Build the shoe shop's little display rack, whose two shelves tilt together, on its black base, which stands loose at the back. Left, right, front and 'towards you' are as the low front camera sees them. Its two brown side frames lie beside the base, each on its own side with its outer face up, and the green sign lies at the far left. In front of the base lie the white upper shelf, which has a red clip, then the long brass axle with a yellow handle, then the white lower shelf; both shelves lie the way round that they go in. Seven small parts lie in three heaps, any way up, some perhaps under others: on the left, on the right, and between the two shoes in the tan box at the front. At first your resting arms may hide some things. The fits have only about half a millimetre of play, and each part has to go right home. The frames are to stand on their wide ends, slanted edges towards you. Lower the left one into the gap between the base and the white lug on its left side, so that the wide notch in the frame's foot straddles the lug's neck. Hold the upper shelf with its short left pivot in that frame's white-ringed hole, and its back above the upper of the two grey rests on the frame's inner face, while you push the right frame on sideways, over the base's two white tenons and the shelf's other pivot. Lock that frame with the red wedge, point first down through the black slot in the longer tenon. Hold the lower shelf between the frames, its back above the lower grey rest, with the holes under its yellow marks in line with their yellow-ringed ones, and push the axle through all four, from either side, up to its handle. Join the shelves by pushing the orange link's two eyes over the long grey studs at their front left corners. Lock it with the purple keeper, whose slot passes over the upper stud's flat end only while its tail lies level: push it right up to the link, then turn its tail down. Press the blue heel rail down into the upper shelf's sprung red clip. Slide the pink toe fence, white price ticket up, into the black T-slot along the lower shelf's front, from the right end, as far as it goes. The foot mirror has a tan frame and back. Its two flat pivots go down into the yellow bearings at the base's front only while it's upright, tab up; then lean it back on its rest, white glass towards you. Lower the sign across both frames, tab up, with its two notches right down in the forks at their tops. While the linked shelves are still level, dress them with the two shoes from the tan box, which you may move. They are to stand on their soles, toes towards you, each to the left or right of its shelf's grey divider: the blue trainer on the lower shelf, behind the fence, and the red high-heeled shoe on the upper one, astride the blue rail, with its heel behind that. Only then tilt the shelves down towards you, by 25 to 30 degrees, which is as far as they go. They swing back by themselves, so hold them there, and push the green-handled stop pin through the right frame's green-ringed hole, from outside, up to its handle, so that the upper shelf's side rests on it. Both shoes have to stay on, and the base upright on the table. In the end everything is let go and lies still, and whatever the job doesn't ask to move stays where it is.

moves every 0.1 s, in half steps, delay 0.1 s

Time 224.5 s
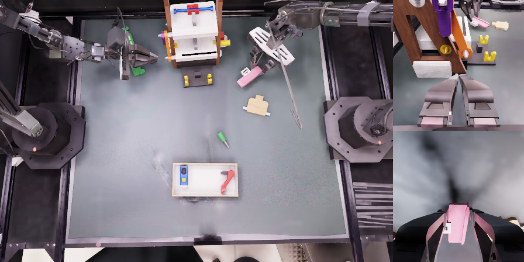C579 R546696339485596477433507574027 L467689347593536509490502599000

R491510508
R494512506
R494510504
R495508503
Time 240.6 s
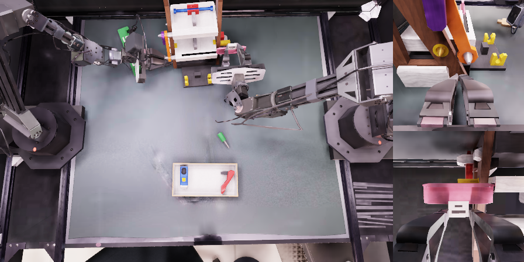C579 R525674351492527596600499509025 L478696348593536510489501599000

R478496490
R477496492
R479496493
R479496493500494500490
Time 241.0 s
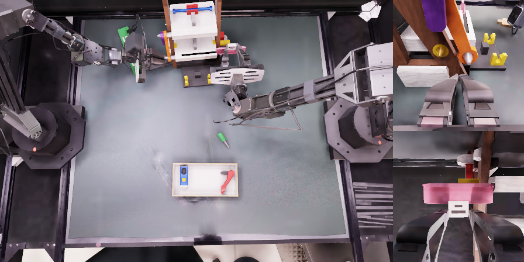C579 R525674351494527596600498507025 L478696348593536510489501599000

R479496493500492500490
R479496493499492502490
R479496493499492502490
R479496493499492502490
R479496493499492502490
R479496493499492502490
R479496493499492502490
R479496493499492502490
R479496493499492502490
R479496493499492502490
R481496494499492502490
R479496493499492502490
R483496494499492502490
R485496495499492502490
R493498496500492500490
R497498497500492500490
R499498497499492502490
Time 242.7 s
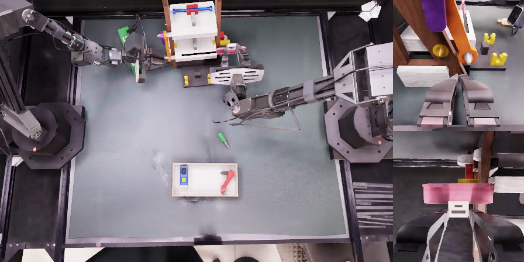C579 R524674351494527596600498507025 L478696348593536510489501599000

R505498497499494502490
R509496499
R511496499
R513496500
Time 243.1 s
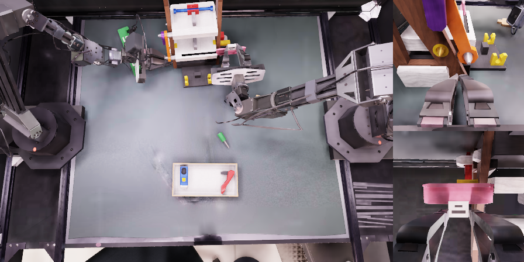C579 R525675351491527596599499510025 L478696348593536510489501599000

R515498501
R513496500
R510494501
R508494501
